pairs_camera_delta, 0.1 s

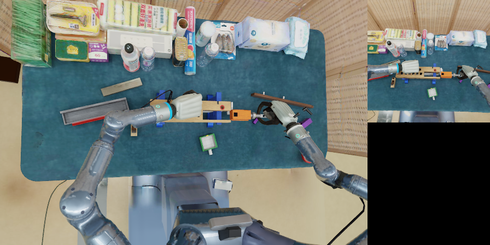R 305 -27 884, -83 12 54, -3 -98 18, 15, tips -15 99 110, -35 113 138, -40 78 98, -55 78 85, -68 79 71. L 8 -68 812, -11 -18 98, 99 0 11, 0, tips -8 101 104, 11 106 141, 17 79 86, 33 80 75, 51 81 70. Camera 948, 20 -4 -98

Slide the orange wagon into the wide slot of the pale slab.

R: position x=-2 y=+1 z=+1 rotation rx=+0.3 ry=+0.6 rz=-0.8 grip=-15 thumb thumb_x=+0 thumb_y=+0 thumb_z=+0 index index_x=+0 index_y=+0 index_z=+0 | L: position x=-3 y=+1 z=+4 rotation rx=-0.1 ry=-0.7 rz=-0.1 thumb thumb_x=+0 thumb_y=+0 thumb_z=+0 index index_x=+0 index_y=+0 index_z=+0 little little_x=+0 little_y=+0 little_z=+0
